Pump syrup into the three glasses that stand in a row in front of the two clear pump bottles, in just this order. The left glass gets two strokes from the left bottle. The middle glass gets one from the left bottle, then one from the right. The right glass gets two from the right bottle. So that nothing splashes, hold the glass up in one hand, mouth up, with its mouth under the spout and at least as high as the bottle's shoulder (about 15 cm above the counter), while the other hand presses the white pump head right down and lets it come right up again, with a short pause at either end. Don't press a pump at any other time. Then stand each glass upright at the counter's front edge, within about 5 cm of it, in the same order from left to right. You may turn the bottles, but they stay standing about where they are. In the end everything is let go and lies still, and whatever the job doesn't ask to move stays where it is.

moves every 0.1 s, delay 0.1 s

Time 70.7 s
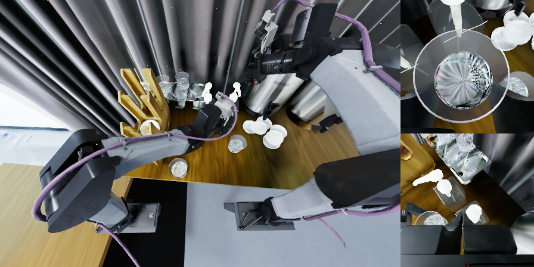C559 R542566354428544554562507578000 L531611334555537575580502440071

R509506507510481502500 L527499514500486498490
R498506506508487502500 L510497515501488498490
R496507505504491503500 L499498511501491498490
R498510506501494503500 L494500505500493499490
R500513506499496502500 L496501503500495499490
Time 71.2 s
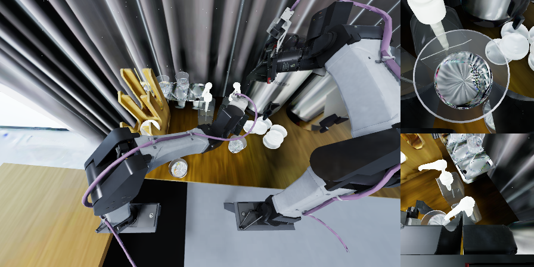C559 R545565354420538547551500586000 L539610336549536579585502447071

R501512505498498502500 L496501503500496499490
R501507503 L497501502500496499490
R500503501 L497501502500497500490
L498501501
R501502501
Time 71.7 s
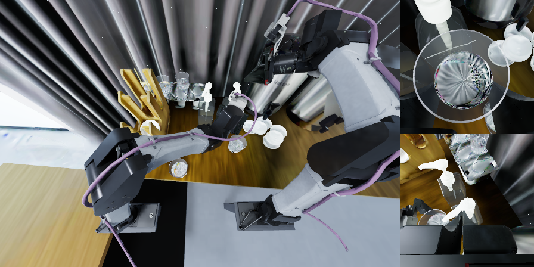C559 R544567355418537544548502588000 L538610337546536581586501450071

R501502501
R501502501
R502502501
R501502501
R501502500
hold
R501502500
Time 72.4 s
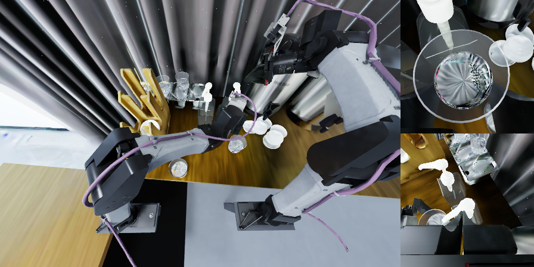C559 R544568355418537544548501588000 L538611337546536581587501450071

R501502500
R495504504 L504501502497500500490
R488507508 L507501504495500501490
R483511510 L510499506494500500490
R478516510496500500500 L511497507493500499490
R480523506495500500500 L508497506495501498490
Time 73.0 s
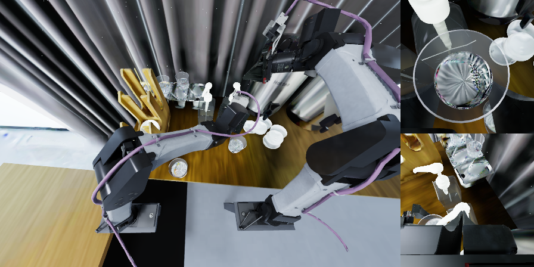C559 R541568359419536546549498587000 L540612338543544579587502451071

R486528503495501500500 L505497504498501497490
R496542502489504497500 L502499501499501498490
R502550501485506495500
R505561500482507493500
R509578500477509491500
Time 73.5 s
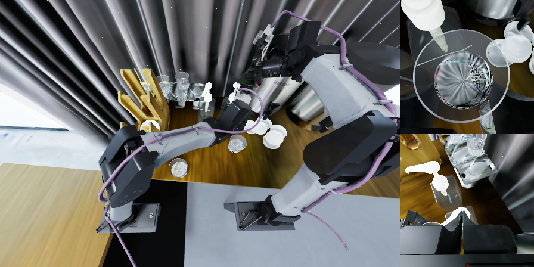C559 R539574361419536545549500587000 L541611339544544578587500451071

R511587499474510489500
R514593499472511488500
R516594498472511487500
R517594496472512486500
R519595494472512485500
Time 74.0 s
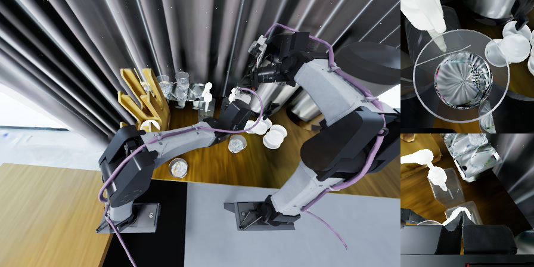C559 R539581361420540544550506586000 L542611339545544577587499450071

R521602493470513484500
R523609492468513482500
R525618489466514481500
R527625486464515479500
R530633482461515478500
R530634482460515477500
R531636481460515477500
R531636481460515477500
R531636481460515477500
R524610487468513481500
R518584494476511485500
R513558497483508489500
R507535500490506493500
R502514499496503496500
R496491497502500499500
R495474496504499500500
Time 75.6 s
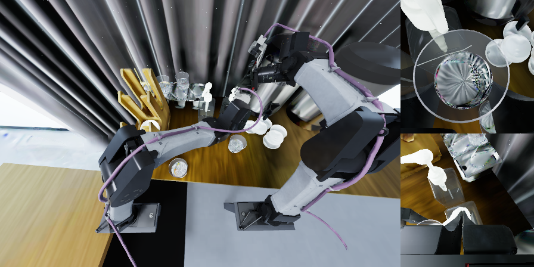C559 R539581361420541544550506586000 L541611339545544577587499450071

R493457494506498501500
R494465495504499500500
R495478496
R495490496
R495490497
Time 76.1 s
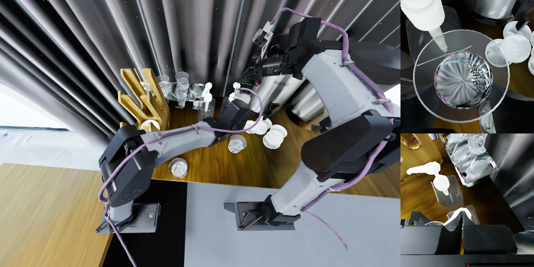C559 R539573361419538545550503587000 L541611339545544577587499450071

R495490498
R495490498
R495491498
R496494498
R498496498
